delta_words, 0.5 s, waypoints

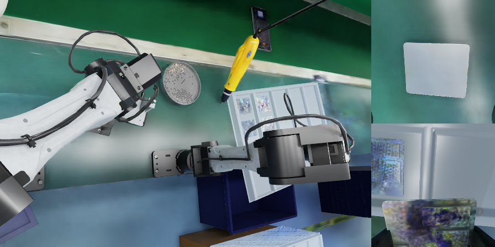R 671 616 77, 11 99 10, 32 6 -95, 57. L 162 636 158, 17 97 15, -16 18 -97, 88. Camera 702, 52 84 18, 85 -53 0

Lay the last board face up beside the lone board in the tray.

R right 29 down 9 near 20 tipnear 3 cw 3 tipright 2 close 6 L left 2 near 4 tipleft 1 open 1
